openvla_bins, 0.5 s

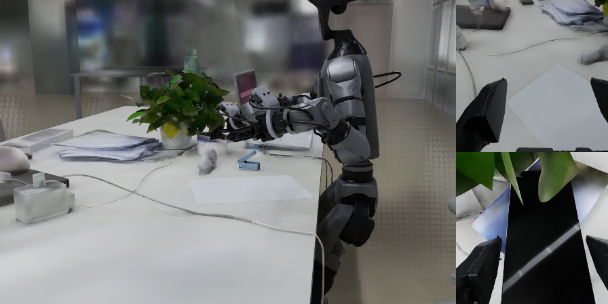R -22 -54 1685, -56 46 69, 74 -10 67, 80. L 29 -44 1138, -79 17 59, 55 -23 80, 80. Camera 373, 0 -98 -22

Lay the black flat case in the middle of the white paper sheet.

127 127 130 128 130 130 99 128 128 128 128 128 128 255
